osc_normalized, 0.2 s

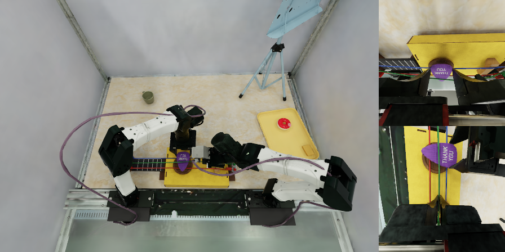R 139 -41 116, 15 66 -73, 98 -2 19, 3. L 181 69 110, -2 0 -100, -3 -100 0, 59. Camera -162 0 960, 50 4 -87, 1 -100 -4

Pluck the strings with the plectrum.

[-0.001, 0.013, -0.051, 0.000, 0.000, 0.000, 1.00, -0.007, 0.007, -0.032, 0.002, 0.007, -0.001, -0.07]
